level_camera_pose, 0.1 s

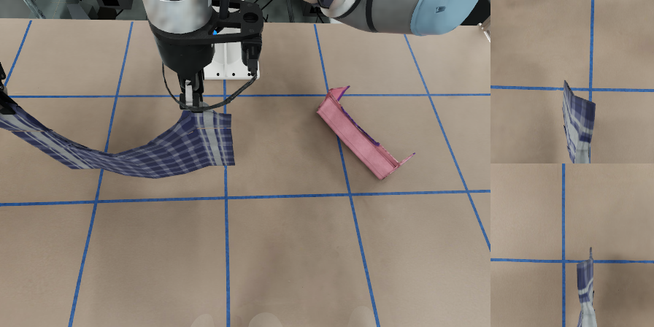R -387 390 276, -1 100 0, -3 0 100, 11. L -66 390 291, 0 100 1, 4 1 -100, 12. Camera 809, 5 91 41, 100 -5 0
R403598319499600500497500600011 L484598323500600501504501400012

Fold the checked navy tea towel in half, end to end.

R404595305500600500497500600000 L484595308500600500504500400000
